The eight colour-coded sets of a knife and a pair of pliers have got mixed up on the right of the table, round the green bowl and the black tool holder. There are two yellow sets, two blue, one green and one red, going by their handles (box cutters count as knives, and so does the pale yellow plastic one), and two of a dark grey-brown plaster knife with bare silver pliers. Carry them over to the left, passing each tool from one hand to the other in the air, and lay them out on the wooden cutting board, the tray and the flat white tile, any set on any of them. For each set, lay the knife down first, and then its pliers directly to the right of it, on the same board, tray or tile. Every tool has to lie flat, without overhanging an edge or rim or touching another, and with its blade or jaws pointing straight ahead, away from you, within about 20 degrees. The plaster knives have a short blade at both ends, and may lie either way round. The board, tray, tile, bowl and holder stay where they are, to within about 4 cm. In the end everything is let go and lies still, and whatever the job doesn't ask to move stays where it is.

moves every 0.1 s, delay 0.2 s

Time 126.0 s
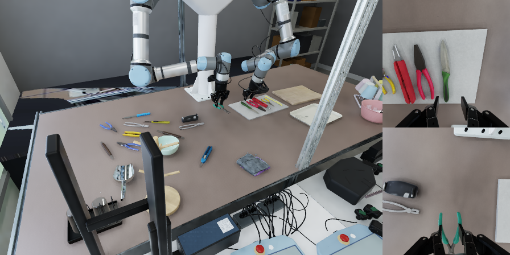C535 R546674565498600499584502555039 L602683601486594531409500458050

R517460596501464498490
R512466579501470499490
R507475556501479499490
R503484535501487499490
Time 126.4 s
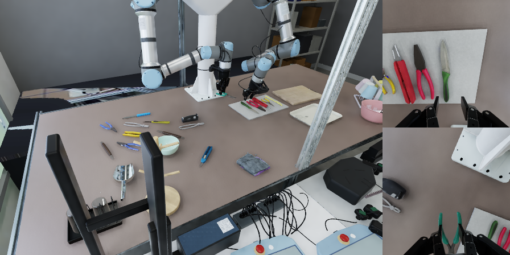C535 R553665591499600500562501579039 L602683601486594531409500458050

R501491519500493500490
R500495509500497500490
R500498504
R500499502
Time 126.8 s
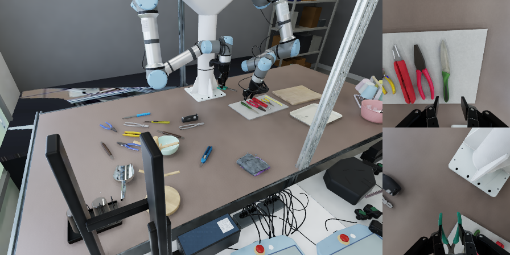C535 R555660602500600500550500587039 L602683601486594531409500458050

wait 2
L497494497500498500500
L488478490500493500500
L476453481499485499500
L462423472498476499500
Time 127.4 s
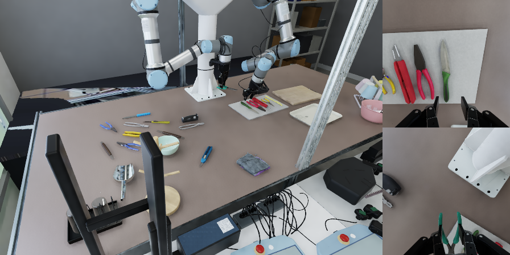C535 R555660602500600500549500587039 L602683601486594531409500458050

L451397468498468500500
L446379468499462500500
L457402476499469501500
L458399481500469501500
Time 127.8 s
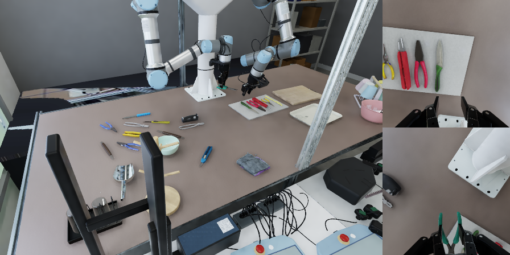C535 R555660603500600500549500587039 L594668596482594527418501443050

L462402486501470501500
L465407490501472501500
L472422494501477501500
L481445497500484501500
